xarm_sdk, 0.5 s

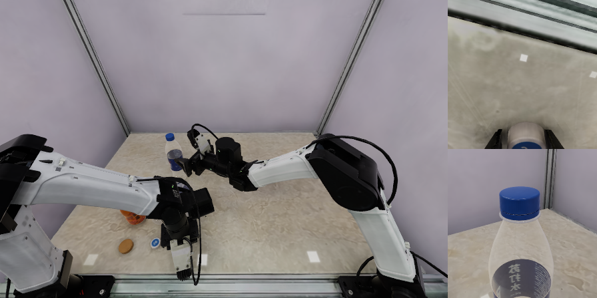R 363 140 175, 50 86 -8, 86 -51 -1, 93. L 123 128 13, 1 0 -100, -25 97 0, 35. Camera -86 2 574, 76 0 -65, 0 -100 0
right.set_servo_cartesian([363.1, 140.4, 175.5, -175.2, -85.6, 54.8])
right.set_gripper_position(846)
left.set_servo_cartesian([123.5, 127.9, 13.1, 179.9, 0.4, -165.4])
left.set_gripper_position(318)

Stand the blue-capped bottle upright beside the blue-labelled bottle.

right.set_servo_cartesian([362.6, 140.4, 175.7, -172.8, -85.8, 52.4])
right.set_gripper_position(848)
left.set_servo_cartesian([121.9, 129.3, 22.1, 179.8, 0.4, -165.4])
left.set_gripper_position(431)
